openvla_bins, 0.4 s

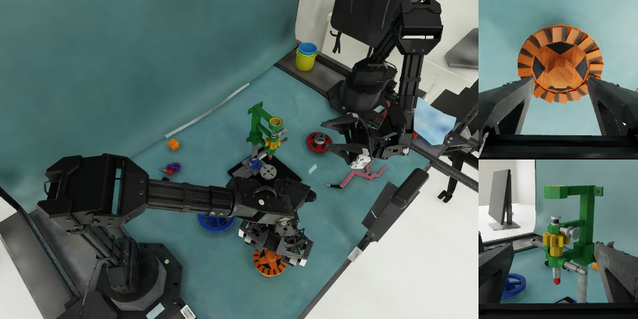R 224 -60 813, -97 -15 -21, 0 -81 58, 65. L 75 214 735, 0 60 80, 89 36 -27, 45. Camera 824, 0 -60 -80

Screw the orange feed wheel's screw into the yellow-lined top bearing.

128 128 128 128 128 128 254 128 134 136 128 128 128 171
